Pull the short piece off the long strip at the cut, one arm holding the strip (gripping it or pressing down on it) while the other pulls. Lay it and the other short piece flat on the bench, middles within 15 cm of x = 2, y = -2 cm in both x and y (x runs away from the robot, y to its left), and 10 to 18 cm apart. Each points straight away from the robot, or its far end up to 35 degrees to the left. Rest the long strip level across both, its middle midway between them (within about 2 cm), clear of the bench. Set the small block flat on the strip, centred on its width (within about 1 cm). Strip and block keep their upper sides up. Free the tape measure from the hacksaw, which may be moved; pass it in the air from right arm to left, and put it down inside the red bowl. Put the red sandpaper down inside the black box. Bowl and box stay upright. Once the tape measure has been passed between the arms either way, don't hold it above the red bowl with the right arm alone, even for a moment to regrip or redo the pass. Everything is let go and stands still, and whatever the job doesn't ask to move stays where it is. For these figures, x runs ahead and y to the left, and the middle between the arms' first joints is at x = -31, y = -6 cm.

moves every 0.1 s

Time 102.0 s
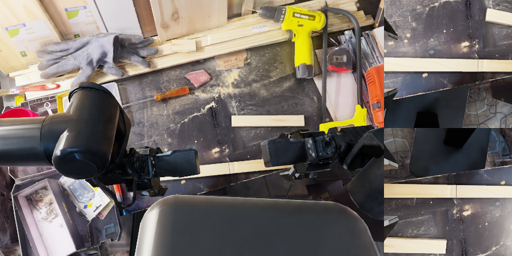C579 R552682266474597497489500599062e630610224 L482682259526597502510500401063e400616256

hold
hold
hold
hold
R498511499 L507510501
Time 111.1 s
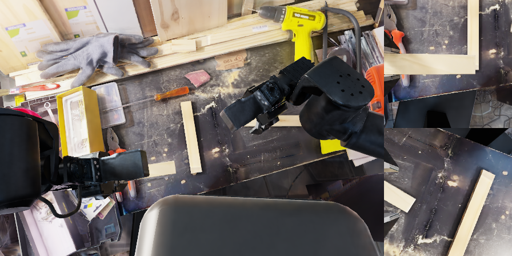C579 R534691292479597487447500584055e612621247 L461675257526597504515500401028e380590238

R534499504500530500500
R534498505500529500505
R533498504500528500505
R526498504500521500500
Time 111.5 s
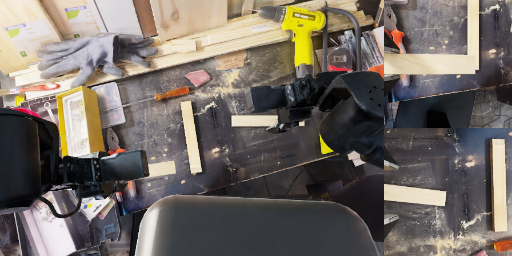C579 R549690294475597498490500599059e618620238 L461675257526597504515500401028e380590238

R518499502499514500500
R509499502500508500500
R503499501
hold
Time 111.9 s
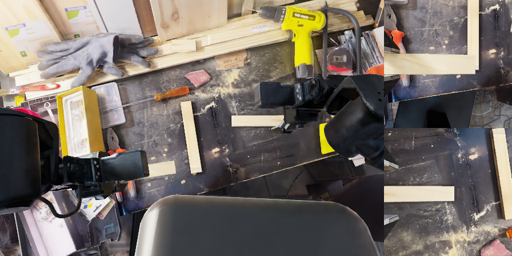C579 R552690294474597500500500600059e619621236 L461675257526597504515500401028e380590238

R501499501
R501498501
hold
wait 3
R497512500
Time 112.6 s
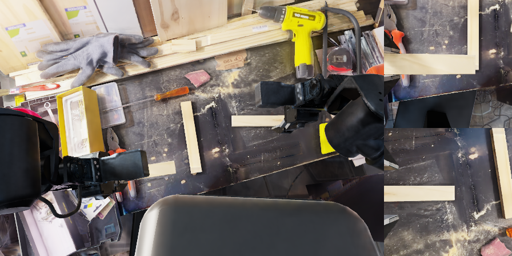C579 R552690294474597500500500600059e619621235 L461675257526597504515500401028e380590238

R494524501
R494532497
R496532497
R498526497
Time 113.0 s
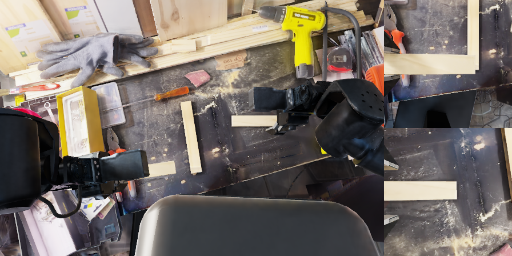C579 R551700295474597501500499600059e616625235 L461675257526597504515500401028e380590238

R499519497
R499510498499499500460
R499504498500499500460
R498501499500500500460
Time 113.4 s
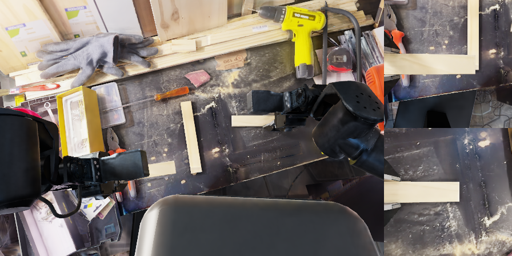C579 R551705295474597500500500600028e615626235 L461675257526597504515500401028e380590238

R499501499500500500472
R499501499500499500473
R499501499500499500473
R500501499500500500473
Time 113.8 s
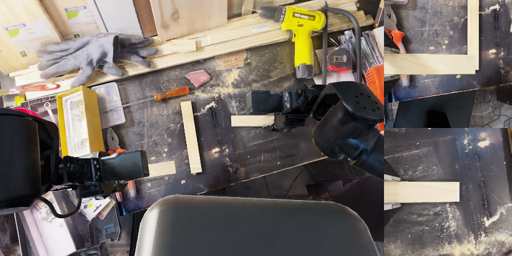C579 R551705295474597500499500600028e615626235 L461675257526597504515500401028e380590238

R500490499
R500479499
R500473502
R500474504
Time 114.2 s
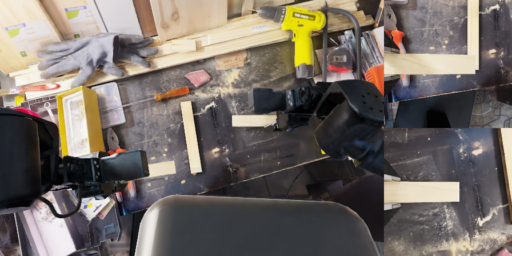C579 R550698293474597499500501600028e617624235 L461675257526596504515500401028e380590238

R500484504
R500493503
R501498502
R501498502
R501498502
R501498502
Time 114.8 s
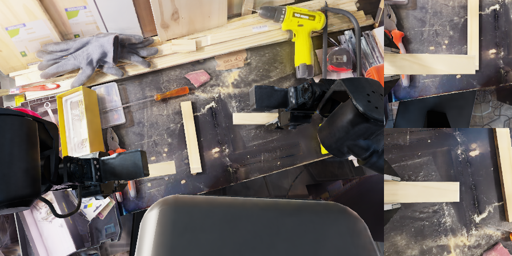C579 R550695294474597500499500600028e618623236 L461675257526596504515500401028e380590238

hold
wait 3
R497500499500493500490
R494500498500486500490
R493501497500478499490
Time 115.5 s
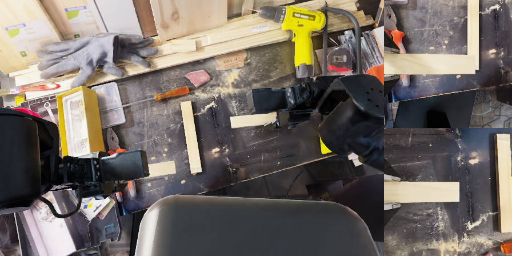C579 R548695293474596496484500599028e618622237 L461675257526596504515500401028e380590238

R491501496500472499490
R490501497500470499490
R489501498500469499490
R488500498501469500490
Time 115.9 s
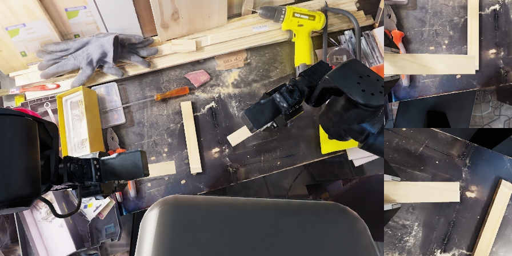C579 R544695291479597485442500582028e616619243 L461675257526596504515500401028e380590238

R488500498501470500490
R489501498500470500490
R488501498500469500490
R488501499501470499490
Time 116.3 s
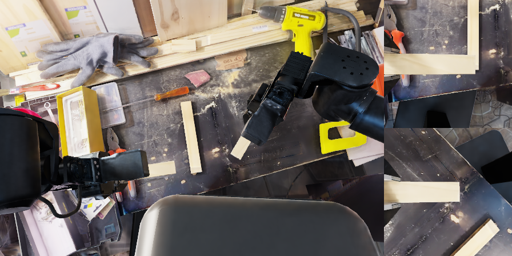C579 R540695290486596477415500552028e611618250 L461675257526596504515500401028e380590238

R488501499501470499490
R489501499500469500490
R490501500500469500490
R489503500501471499490
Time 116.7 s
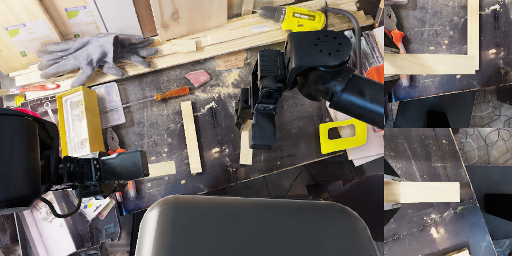C579 R535695289499597474400500504028e601618260 L461675257526596504515500401028e380590238

R488505499501472499490
R490515498500484500490
R492524499500496500490
R497523497
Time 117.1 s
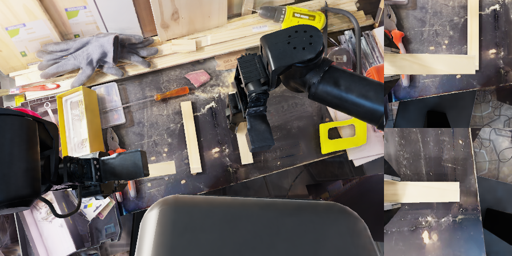C579 R532700289504597475401500485028e593618264 L461675257526596504515500401028e380590238

R498518495
R499510497499500500522
R499505497499500500522
R499502498500500500519
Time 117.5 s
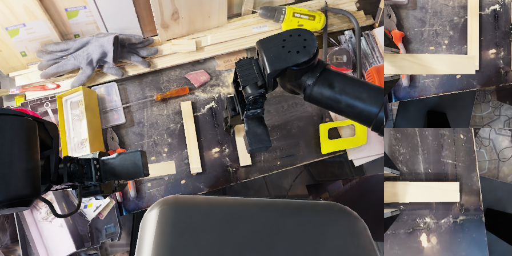C579 R532704289504597475401500485046e591620264 L461675257526596504515500401028e380590238

R499502498500500500505
R500502498
R500502498
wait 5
R500489500
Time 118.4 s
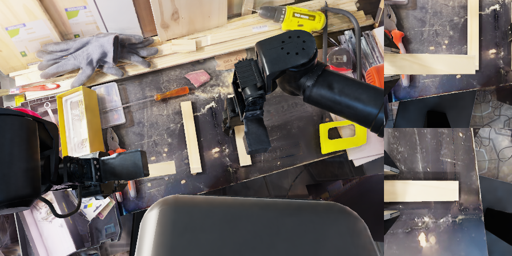C579 R532704288504597474401500485049e591620264 L461675257526596504515500401028e380590238

R500478500
R504460505
R508448509
R518459517502512500500 L510504506
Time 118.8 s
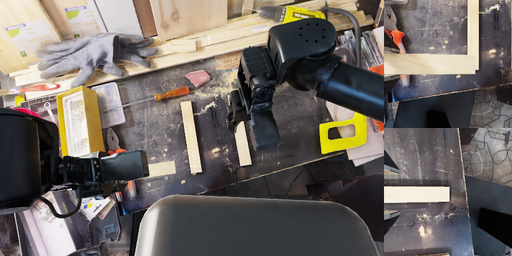C579 R534689289503596474401500488049e598615264 L461675257526597504515500401028e381592241

R526475522502525500500 L521507512
R536487523500529500506 L538514523
R539492524500529500506 L550519530
R541494525500530500507e529487483 L558521534
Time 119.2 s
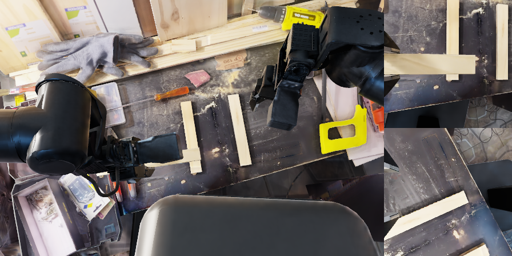C579 R547684298492596475404500529054e610611257 L478681266526597504515500401028e395602258

R540493525500530500500e526487483 L560521534
R542492526501529499506 L560522534
R540492526501529500500 L560522534e561513538
R540493525500530500506 L556524531e560508531
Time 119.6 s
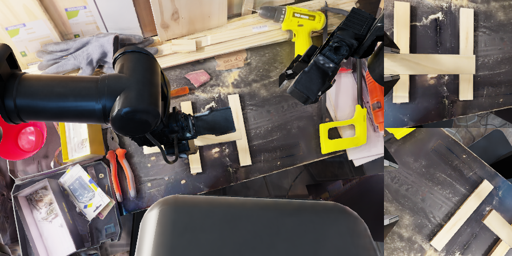C579 R564681308483597481426500567061e619606250 L503690280526596504515500401028e418611274

R540493525500530500500 L553525532
R541493525500529500505 L532528519
R541494526500529500500 L513530506
R540493526501530500505 L501526498
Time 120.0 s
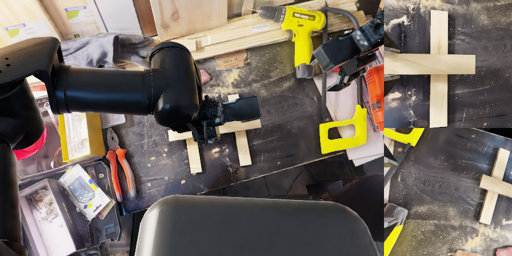C579 R580679318476597489461500592066e623604246 L514700287526596505515501401028e432614278

R540493525501530500500 L500519496
R540493525500529500506 L500510498499499501521
R540493526500529500500 L500504497499499501521
R538492526500529500505 L501501498500500500518
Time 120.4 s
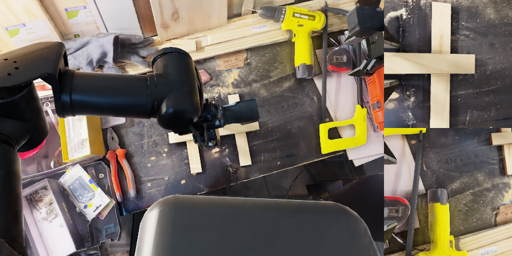C579 R595678326474597499498501600072e625603245 L514703286526597504516500401042e433616278

R536491526501528500500 L500501499500500500506
R526492521501521500500
R518494515501514501500e495505504
R507496509501507501500e497505502
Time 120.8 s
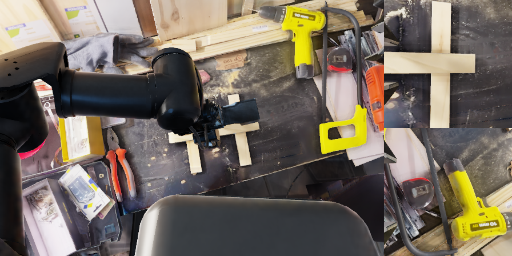C579 R608675334476597508530500595075e623603246 L514704286526597504516500401048e433616277

R501499502
hold
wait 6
R495508501499499496500 L500488500
R492517502498498492500 L500475500
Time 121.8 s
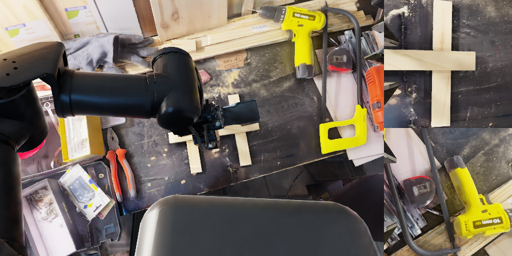C579 R608677334479598507531500595075e621604248 L514701285525597503516499401048e432615278

R483531503496496487509 L499454512499498497500
R480539505495496482509 L497441520498496494500
R480542504496496487507 L493437536496492489500
R486540503498497493500 L491439544493490486500
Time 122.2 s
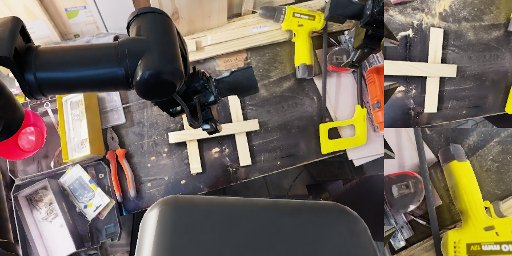C579 R601690336497600501527500596083e612609256 L513682291533594498521491403048e426607280

R497533500499500496500 L487440550493488485505
R498528498 L488440549492487485505
R501521498 L487444546493488486505
R501518498 L489446545494489487500
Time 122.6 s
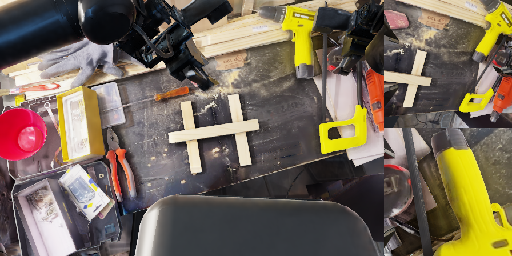C579 R601702337500600501527499596084e606614258 L509656310555583492533470411053e415596279

R500511499499500500460 L491460533495491491500
R500505498499500500460 L493472524497494494500
R502500499500503500460 L497487510498498497500
R505499499500507500460 L498495505
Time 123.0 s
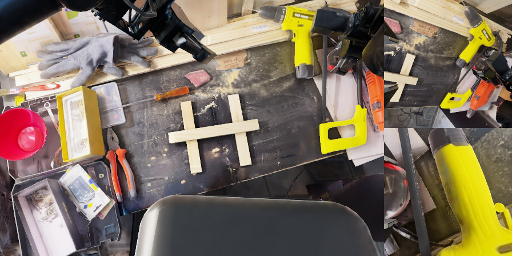C579 R601704336500600500528500596068e605615259 L507647318561579493537463415053e414593279

R506498500500510500460
R506497501500511500460
R502488502501506500490
R501479502501502500490
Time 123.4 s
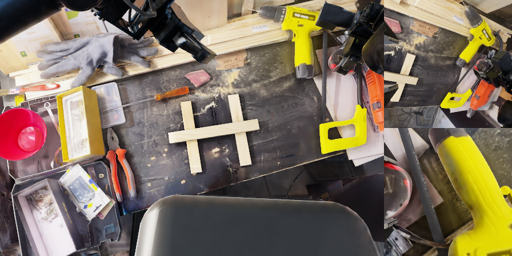C579 R602701335500600499540501591068e606614259 L507647318561579492537463415053e414592279

R502470502
R503465503
R503468504
R503472504
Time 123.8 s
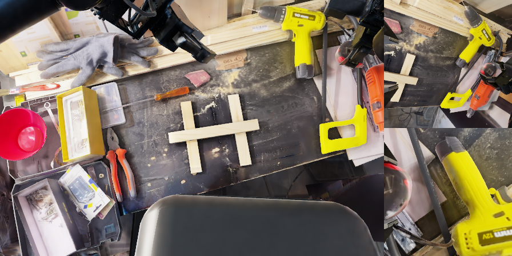C579 R602689336499600499541501591068e610610257 L507647318561579493537463415053e414592279

R503484502
R502494502
R502499501
R502499501
R502499501
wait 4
R492492498503501501490
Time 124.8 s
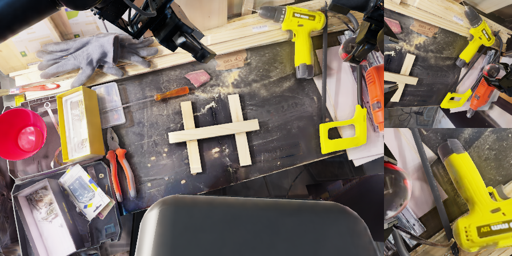C579 R602686336500600501541499591068e612609256 L507647318561579493537463415053e414592279

R483485496506501503490
R466474493511501507490
R456467489514502509490
R444469486518502511490
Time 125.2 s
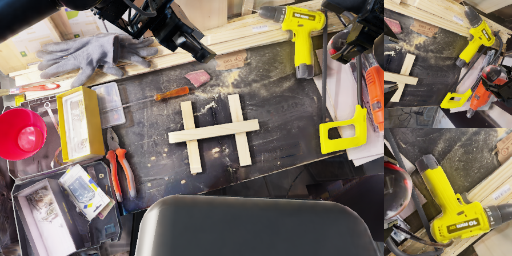C579 R591676335493599515544489589068e617609251 L507647318561579493537463415053e414592279

R438476484520502513490
R434487479520501514490
R433493479521502514490
R429497476520502515490
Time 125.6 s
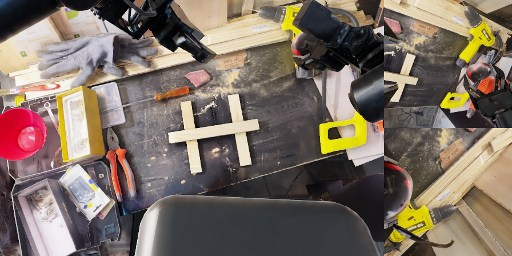C579 R566667331480585548551467580068e617621239 L507647318561579493537463415053e414592279

R428498475520502516490
R429498476520502516490
R430499475519502515490
R434499476518502514490 L508510500
